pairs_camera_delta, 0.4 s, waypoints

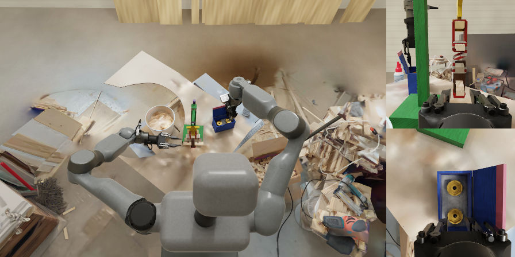R 213 -63 1413, -2 46 89, -31 -85 43, 34. L -77 76 1319, 99 10 9, -4 88 -47, 38. Camera 1295, -1 -47 -88

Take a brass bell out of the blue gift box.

R: position x=+1 y=+10 z=+17 rotation rx=-0.2 ry=+0.2 rz=+0.0 grip=+1 | L: position x=+0 y=+0 z=+0 rotation rx=+0.0 ry=+0.0 rz=-0.1 grip=+1
